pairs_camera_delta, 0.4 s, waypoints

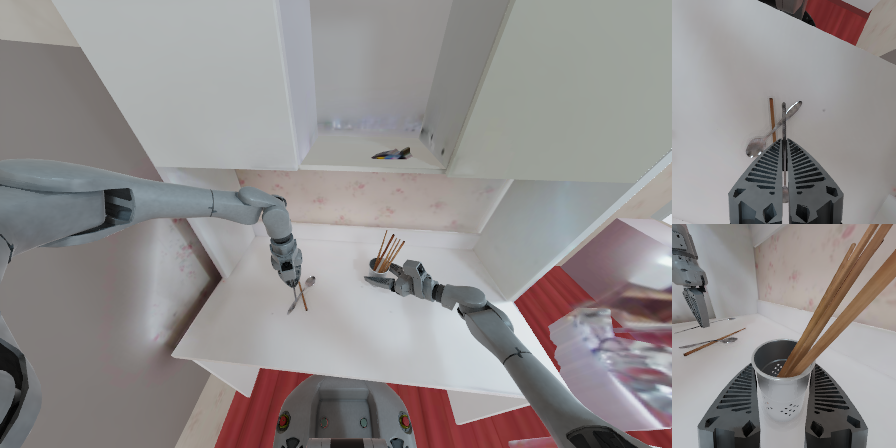R 162 194 784, -67 -10 73, 68 -46 56, 100. L -165 228 723, 0 78 63, -95 19 -23, 5. Base. Camera 699, -1 -78 -62

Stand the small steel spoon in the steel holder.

R: grip=-4 | L: position x=+67 y=-28 z=-25 rotation rx=-6.1 ry=-4.6 rz=-26.0 grip=-5 | base forward=+0 left=+0 turn_left=+0.0
